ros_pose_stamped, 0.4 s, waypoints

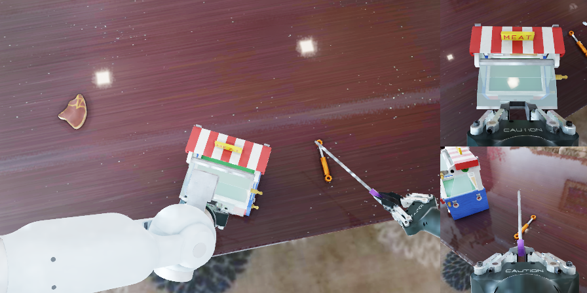R 398 -352 111, 64 43 -64, 55 -83 0, 11. L 437 8 164, 38 -20 -90, -46 -89 0, 26. Camera 183 38 1148, 35 -7 -93, -19 -98 0
right_pose: {position: {x: 0.3980, y: -0.3515, z: 0.1112}, orientation: {x: -0.868, y: -0.261, z: -0.405, w: 0.124}}
right_gripper: {position: 0.0109}
left_pose: {position: {x: 0.4372, y: 0.0083, z: 0.1640}, orientation: {x: 0.948, y: -0.233, z: 0.211, w: 0.054}}
left_gripper: {position: 0.0259}

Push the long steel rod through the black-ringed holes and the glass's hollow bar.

right_pose: {position: {x: 0.3807, y: -0.3066, z: 0.1454}, orientation: {x: -0.806, y: -0.414, z: -0.376, w: 0.193}}
right_gripper: {position: 0.0000}
left_pose: {position: {x: 0.4371, y: 0.0084, z: 0.1639}, orientation: {x: 0.948, y: -0.233, z: 0.211, w: 0.055}}
left_gripper: {position: 0.0000}
